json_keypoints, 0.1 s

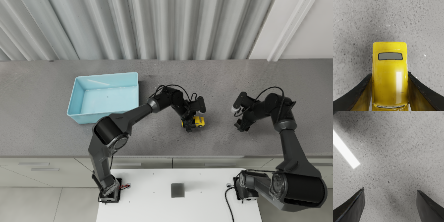R 235 -275 101, 29 17 -94, 78 -62 13, 67. L 246 -72 62, -1 -44 -90, -100 -4 3, 41. Camera -169 30 781, 55 2 -83, 0 -100 -2
{"right": {"points": [200.2, -295.5, 214.1, 200.9, -248.4, 95.6, 268.5, -302.0, 106.5]}, "left": {"points": [247.1, -19.9, 170.2, 215.7, -73.5, 63.0, 276.9, -71.2, 61.5]}}

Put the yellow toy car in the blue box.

{"right": {"points": [200.2, -295.4, 213.9, 200.7, -247.9, 95.2, 268.9, -302.1, 106.3]}, "left": {"points": [248.3, -18.6, 175.2, 238.6, -71.9, 67.6, 258.6, -71.0, 67.3]}}
